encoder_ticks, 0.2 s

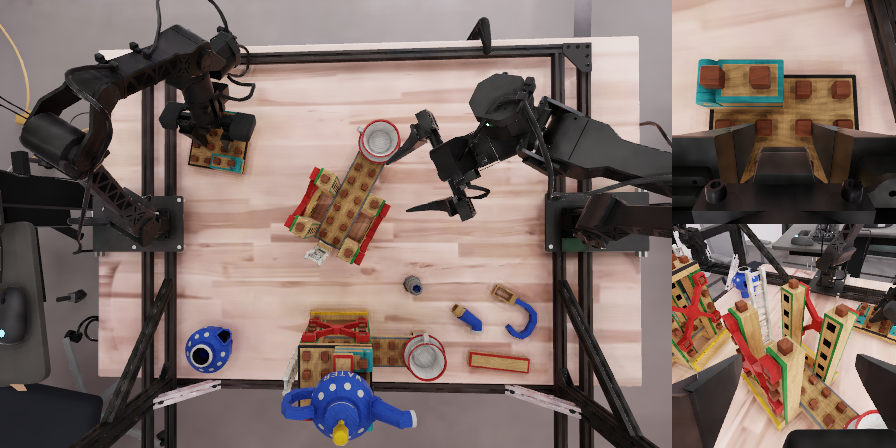R joints -27 79 55 -12 -44 -26, 62 -69 236, -36 83 -42, 92 39 -1, 79. L joints 59 113 67 -72 10 -19, 175 316 32, -49 9 -87, 18 98 0, 45. Camera -2 8 850, 0 5 -100, 0 -100 -5
1746,2946,2678,1910,1552,1751,79,2716,3339,2813,1227,2163,1837,45

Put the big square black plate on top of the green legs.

1746,2946,2678,1910,1552,1751,80,2704,3269,2839,1172,2165,1795,31
